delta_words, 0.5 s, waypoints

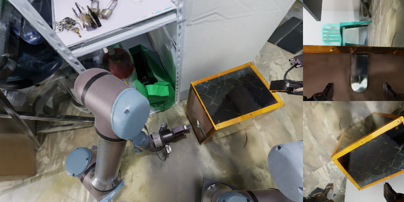R 357 444 217, 13 89 45, -97 1 26, 88. L 109 841 215, 96 0 29, 1 100 -1, 88. Camera 1061, -12 90 42, 99 13 0

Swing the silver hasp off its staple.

L down 3 away 1 tipaway 0 close 4
